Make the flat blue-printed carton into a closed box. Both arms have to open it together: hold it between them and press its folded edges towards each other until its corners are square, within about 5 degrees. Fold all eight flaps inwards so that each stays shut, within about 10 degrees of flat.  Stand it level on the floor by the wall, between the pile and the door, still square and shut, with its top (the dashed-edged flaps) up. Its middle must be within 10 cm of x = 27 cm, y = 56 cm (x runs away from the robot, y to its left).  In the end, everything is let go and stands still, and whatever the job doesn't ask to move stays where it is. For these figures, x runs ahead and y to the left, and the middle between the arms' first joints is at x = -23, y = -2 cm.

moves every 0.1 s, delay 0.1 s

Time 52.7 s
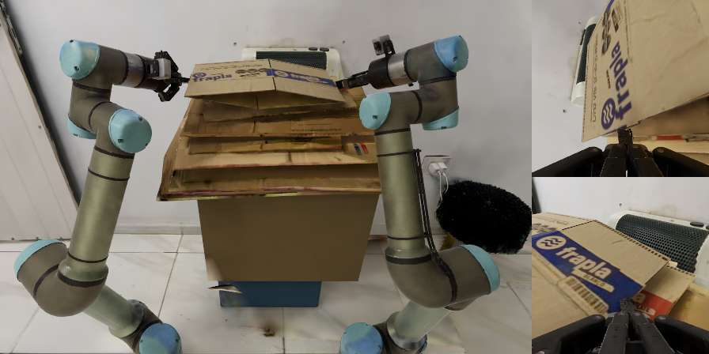C534 R552582488439544566574500568000 L444578483548540578504588453000

R498500499 L508493502502502500500
R498500499 L507497502
R498500499 L506500501
R498500499 L505503501
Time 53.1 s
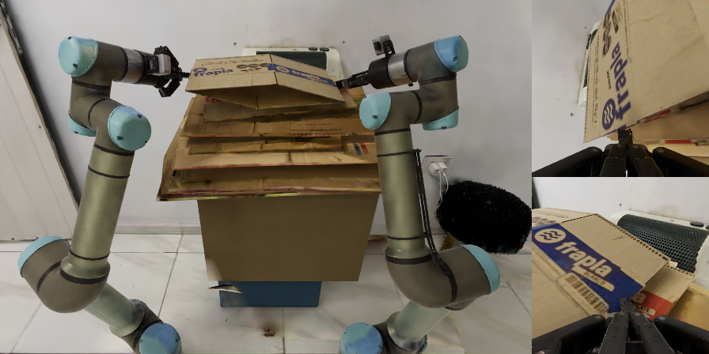C534 R552582488439544566574500568000 L445575483549537579504589455000

R498500499 L505503501
R498500499 L505503501
R498500499 L505503501
R498500499 L505503501
R498500499 L505503501
R498500499 L505503501
R498500499 L505503501
R498500499 L506503501
R498500499 L506503501
R498500499 L507500502499503500500
R498500499 L507497503499504500500
